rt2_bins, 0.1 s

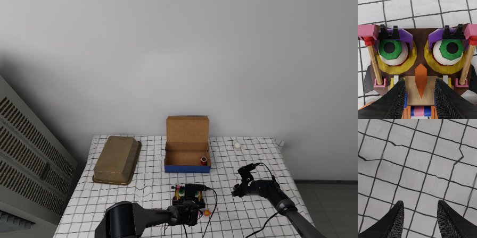R 249 -240 122, 35 15 -93, 39 -92 0, 34. L 203 3 73, 47 -2 -88, -6 -100 -1, 30. Camera -67 48 936, 69 1 -73, 1 -100 0

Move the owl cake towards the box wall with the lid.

0 128 128 128 128 128 128 169 129 128 126 128 128 128 180
